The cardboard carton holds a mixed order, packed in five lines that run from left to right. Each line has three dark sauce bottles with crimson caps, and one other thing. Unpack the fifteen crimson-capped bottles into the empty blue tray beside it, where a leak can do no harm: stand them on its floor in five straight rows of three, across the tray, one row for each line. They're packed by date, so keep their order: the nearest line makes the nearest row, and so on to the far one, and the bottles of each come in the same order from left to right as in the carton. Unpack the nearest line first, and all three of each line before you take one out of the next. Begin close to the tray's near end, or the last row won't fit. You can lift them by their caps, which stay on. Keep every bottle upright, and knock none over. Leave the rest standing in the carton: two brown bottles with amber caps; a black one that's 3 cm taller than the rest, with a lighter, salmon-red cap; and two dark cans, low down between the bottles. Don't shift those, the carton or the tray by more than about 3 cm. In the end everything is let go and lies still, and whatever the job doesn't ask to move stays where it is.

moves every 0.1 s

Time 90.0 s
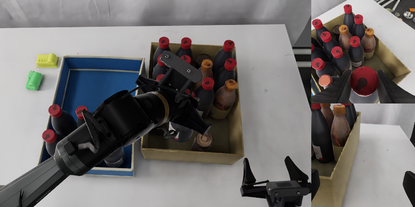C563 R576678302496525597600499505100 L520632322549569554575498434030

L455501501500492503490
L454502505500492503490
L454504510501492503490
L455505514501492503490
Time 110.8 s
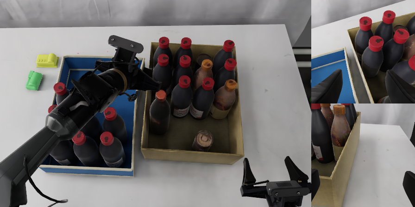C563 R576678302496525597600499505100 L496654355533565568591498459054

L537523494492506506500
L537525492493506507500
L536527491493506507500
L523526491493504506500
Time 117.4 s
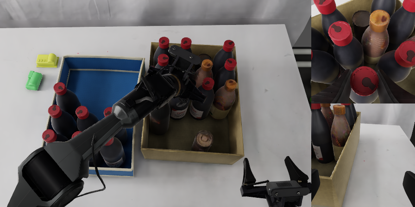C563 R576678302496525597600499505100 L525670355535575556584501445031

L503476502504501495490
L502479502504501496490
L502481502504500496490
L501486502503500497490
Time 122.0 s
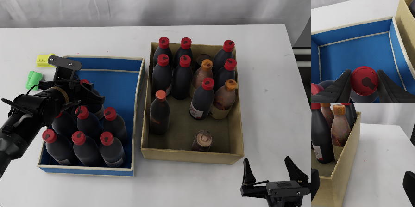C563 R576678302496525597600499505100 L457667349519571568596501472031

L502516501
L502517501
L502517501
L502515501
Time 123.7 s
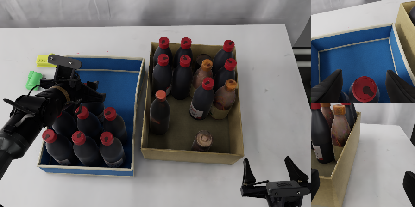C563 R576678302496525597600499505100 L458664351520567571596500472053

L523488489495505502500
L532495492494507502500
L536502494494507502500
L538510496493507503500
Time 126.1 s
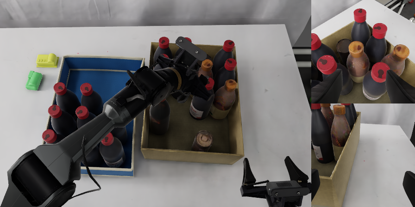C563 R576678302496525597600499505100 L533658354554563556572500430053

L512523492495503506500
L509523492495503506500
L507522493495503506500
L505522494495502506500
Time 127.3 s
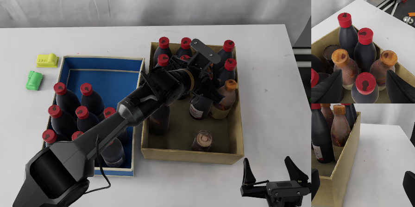C563 R576678302496525597600499505100 L541660354556564553568500427053

L497520495495500506500
L497517495495500505500
L498511496497500503500
L498505499
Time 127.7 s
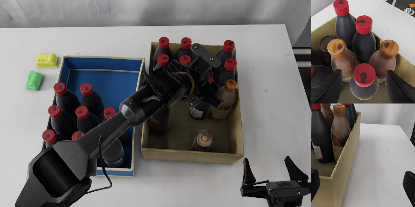C563 R576678302496525597600499505100 L540664352554568550568500426053

hold
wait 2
L502507502
L503510504
L505512504
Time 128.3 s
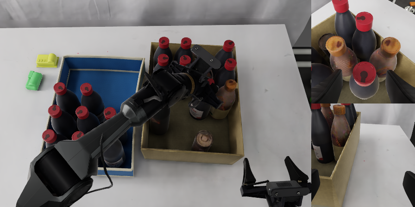C563 R576678302496525597600499505100 L540667352553569549568500426053

L504508504
L505505504
L505503505
L506504505
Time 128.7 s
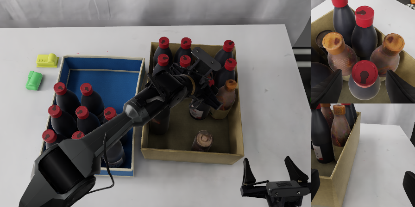C563 R576678302496525597600499505100 L541670353552570548568500426053

L506505505
L506504505
L506501504502500497500
L505498503502500497500
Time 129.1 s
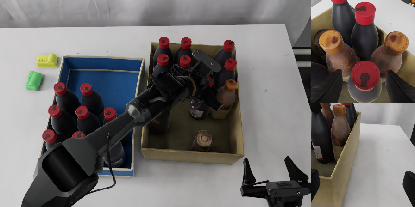C563 R576678302496525597600499505100 L541672354552570549568500426053

L504497503
L503497502
L503497502
L502498501
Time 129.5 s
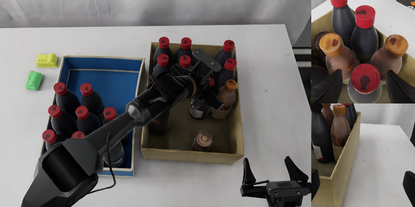C563 R576678302496525597600499505100 L542672354553569549568500426053

hold
hold
hold
hold
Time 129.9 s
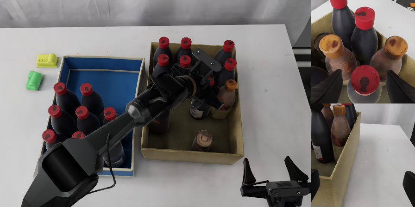C563 R576678302496525597600499505100 L542672355554568550568500427054

L500500500500500500460
L500500500500500500460
L500500500500500500461
L500500500500500500470
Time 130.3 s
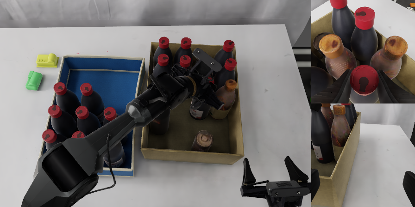C563 R576678302496525597600499505100 L542672355554568550568500426030

L500500500500500500470
L500500500500500500470
L500492500
L501484500501500499490
L498478500
L496472499
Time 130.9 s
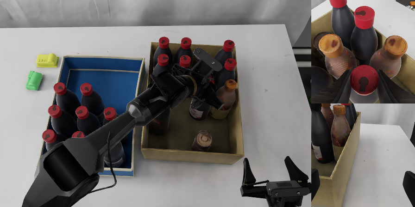C563 R576678302496525597600499505100 L542672354553569549568500426030

L497473499
L499474500502500498490
L501474501503500497490
L502474502504500496490
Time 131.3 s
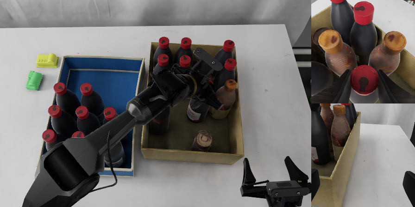C563 R576678302496525597600499505100 L541671353551572547568500426030

L502474502505500495490
L502474502505500495490
L502475503504500495490
L502477502504500496490
L501480502504500496490
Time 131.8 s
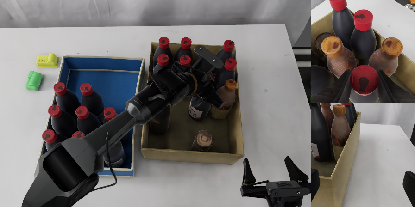C563 R576678302496525597600499505100 L542668354553570548567500426030

L500488501502499498490
L501495501
L500501502
L500503501
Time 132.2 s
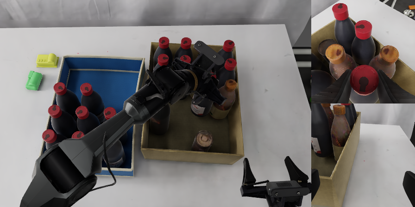C563 R576678302496525597600499505100 L542664354554568550568500426030

L500505500
L500505500
L500505500
L500505500
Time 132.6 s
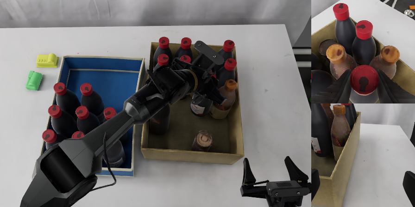C563 R576678302496525597600499505100 L542664354554568550568500427030

L500504499
L500503499
hold
hold
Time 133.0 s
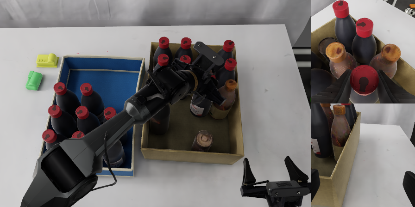C563 R576678302496525597600499505100 L542665354553568550568500427030

hold
L494490499
L488480498500498500490
L481470497500497500490
L474460498501495499490
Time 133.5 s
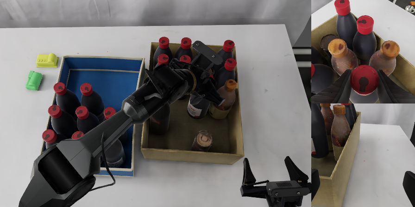C563 R576678302496525597600499505100 L539662352552570549569500428030

L470455501502494499490
L468455502502494499490
L467459503501494499490
L467462503500494499490
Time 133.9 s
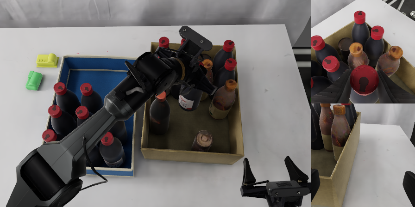C563 R576678302496525597600499505100 L530649353549569553573500432030

L467465506501493499490
L466465507501493499490
L465467509502494499490
L463469509502494499490
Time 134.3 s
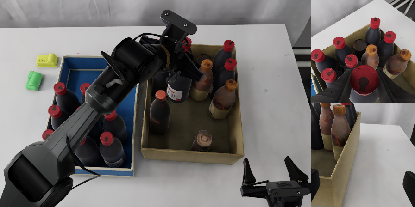C563 R576678302496525597600499505100 L520639355546568557578500437030

L460474508502494499490
L458478507501495499490
L457485504500495500490
L456492502499496501490
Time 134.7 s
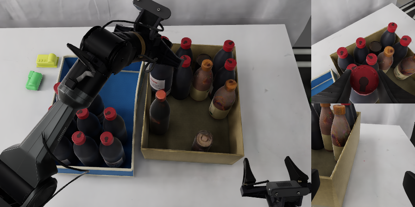C563 R576678302496525597600499505100 L507632358542567561582500443030

L457500498499496501490
L457504496499496501490
L460509495499495500490
L462510496501495499490
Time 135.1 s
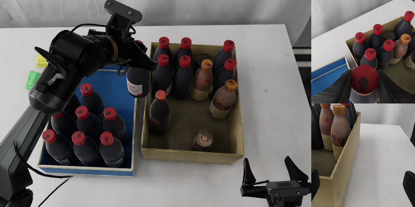C563 R576678302496525597600499505100 L492635355537570561586500448030

L466516496502495498490
L469521496502495498490
L473526496502495498490
L476528495501495499490
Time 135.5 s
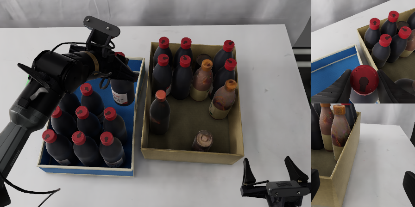C563 R576678302496525597600499505100 L482643353533570563589500454030

L481531495502495499490
L484533495502495498490
L488535496503495498490
L491535497503495498490
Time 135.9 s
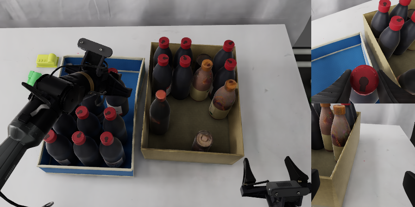C563 R576678302496525597600499505100 L477655349530570564591500458030

L494522499503496499490
L498519500503498499490
L500516500503498498490
L501517499503499498490
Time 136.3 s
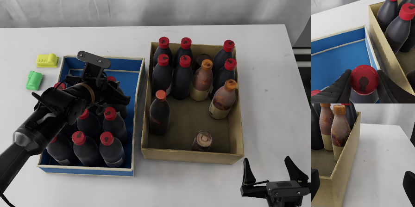C563 R576678302496525597600499505100 L475663349527570566592500462030

L501515499
L501513500
L501511501
L501510502
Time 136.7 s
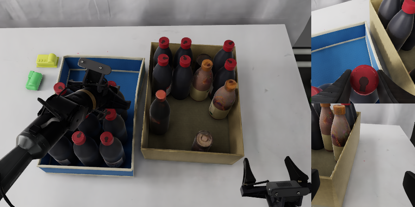C563 R576678302496525597600499505100 L475667348527569567593500462030

L501510502
L501511501
L501513501
L501514501
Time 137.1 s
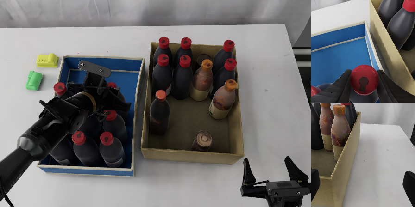C563 R576678302496525597600499505100 L475669348528568568593500462030

L501511502
L501508502
L501506502
L501505501
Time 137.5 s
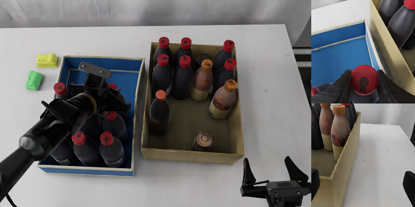C563 R576678302496525597600499505100 L475670348528568568593500462030

L501505501
L501504501
L501503501
L500501500
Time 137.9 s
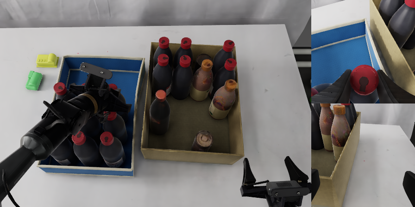C563 R576678302496525597600499505100 L475672349528568568593500462030

hold
hold
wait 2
L500499500500500500524
L500499500500500500524
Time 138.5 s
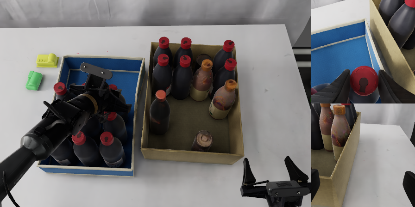C563 R576678302496525597600499505100 L475671349528567569593500462042

L500491499500500500520
L498490494497500502500
L507492499496502503500
L515495505494504503500
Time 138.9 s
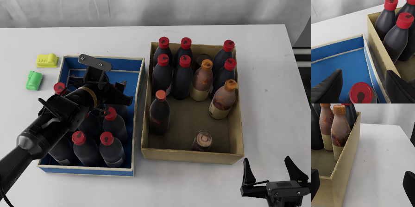C563 R576678302496525597600499505100 L478662352531562572592500461053

L524503511493505504500
L529514514492505504500
L532521515491505505500
L532523516491505505500
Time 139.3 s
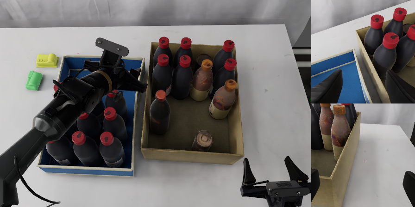C563 R576678302496525597600499505100 L488658359535562571589501455053

L533523516491506504500
L532523515492506504500
L521523507492504504500
L518523505492503504500
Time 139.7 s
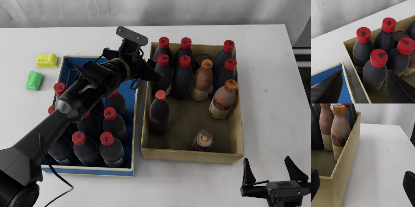C563 R576678302496525597600499505100 L498658366539562568587501450053

L516523505492503505500
L517523505492503504500
L512524502492503504500
L510524501492502504500
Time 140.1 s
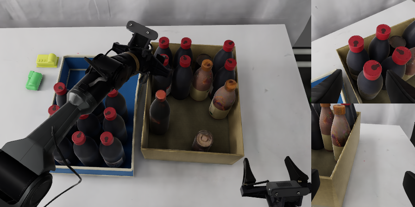C563 R576678302496525597600499505100 L504658370540562567585500448053

L508524500492502505500
L507523499492502505500
L506524498492502505500
L505523498493502504500
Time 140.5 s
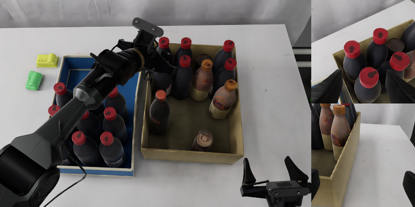C563 R576678302496525597600499505100 L507659372541563566585501447053

L505524498493502504500
L506523498493502504500
L504523497492501504500
L501523495492501504500
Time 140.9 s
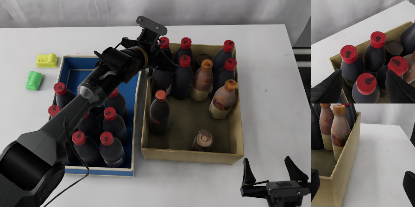C563 R576678302496525597600499505100 L509659374542562566584501446053

L499523493492501504500
L498523493492500504500
L498523493493500504500
L498523494493500504500
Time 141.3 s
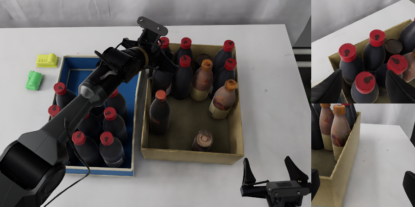C563 R576678302496525597600499505100 L509660373542564565584501445053

L498519495494500504500
L498515496495500503500
L498509497497500502500
L499503499
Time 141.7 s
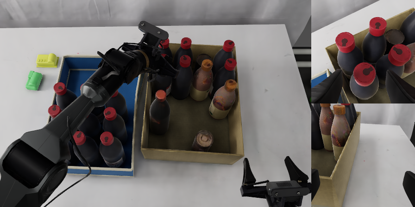C563 R576678302496525597600499505100 L509664372540568561584500445053

hold
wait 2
L502505503
L503509505
L504510506
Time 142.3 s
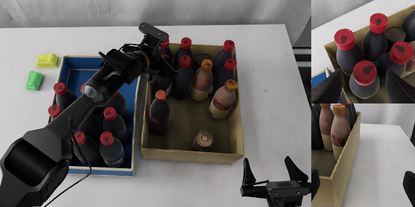C563 R576678302496525597600499505100 L509667372539570560584500445053

L504505505
L505502506
L505500506503500498500
L505501507503500498500
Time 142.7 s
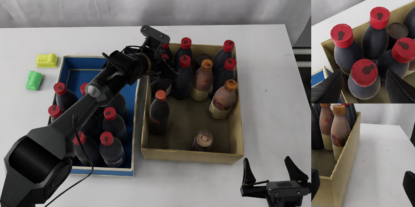C563 R576678302496525597600499505100 L509670373539570559584500445053

L505502508503500498500
L505503507
L504500506
L504497505
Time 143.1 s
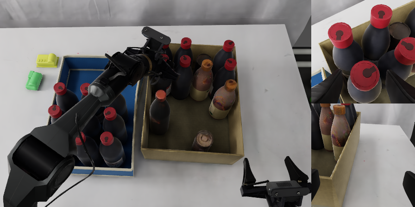C563 R576678302496525597600499505100 L510673374539570560584500445053

L503495504
L503494504502500498500
L503493504503500498500
L503493504503500498500
L502494503
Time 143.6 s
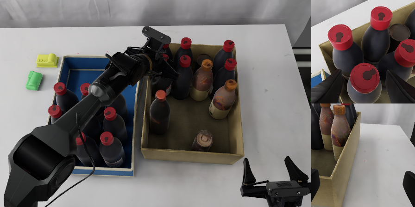C563 R576678302496525597600499505100 L510672375539569560584500445053

L501496502
L501497501
L500498500
hold
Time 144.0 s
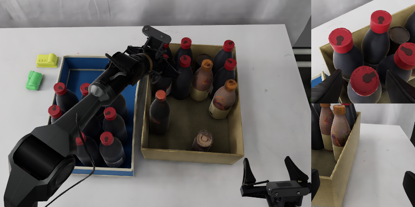C563 R576678302496525597600499505100 L511671375540568561584500445053

hold
hold
L500500499500500500460
L500500499499500500460
L500500499500500500461
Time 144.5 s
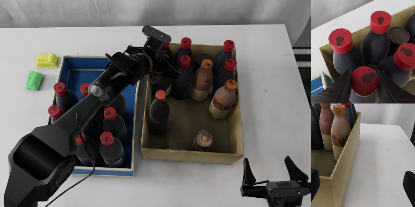C563 R576678302496525597600499505100 L511671375540568561584500445030

L500500499500500500470
L500500500500500500470
L500500500499500500470
L500492500500500500490
L500484500501500499490
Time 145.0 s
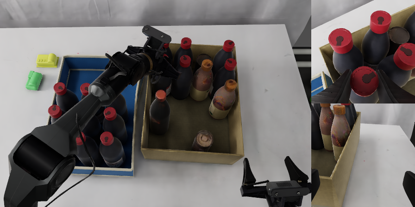C563 R576678302496525597600499505100 L511671375540569561584500445030

L500477500
L500470500
L501471501
L502473503504499497490
